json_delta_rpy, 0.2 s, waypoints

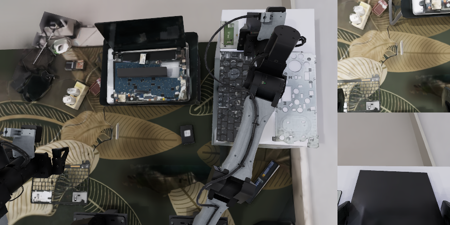R 628 -377 400, 87 -5 -49, -5 -100 2, 89. L 279 225 444, 43 -1 -90, -3 -100 -1, 98. Camera 282 -194 1091, 15 12 -98, 0 -99 -12

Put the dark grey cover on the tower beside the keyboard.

{"right": {"position": {"x": -2.1, "y": 0.5, "z": -7.1}, "rotation": {"roll": 0.9, "pitch": 0.9, "yaw": 0.0}, "grip": 1.00}, "left": {"position": {"x": -0.1, "y": 0.0, "z": 0.1}}}
